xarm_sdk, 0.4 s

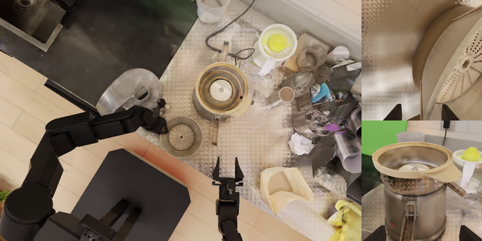R 432 -237 271, 87 48 -13, 48 -87 0, 59. L 409 30 52, -4 -59 -81, 15 -80 58, 32. Camera 386 -72 1392, 7 4 -100, 52 -86 0
right.set_servo_cartesian([432.3, -237.2, 270.9, 178.9, -82.5, 30.1])
right.set_gripper_position(502)
left.set_servo_cartesian([408.5, 30.4, 51.8, 144.6, 6.8, 5.4])
left.set_gripper_position(272)

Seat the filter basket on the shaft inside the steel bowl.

right.set_servo_cartesian([432.2, -237.2, 271.0, 178.5, -82.6, 30.5])
right.set_gripper_position(507)
left.set_servo_cartesian([407.9, 29.0, 51.7, 144.5, 6.9, 5.3])
left.set_gripper_position(255)
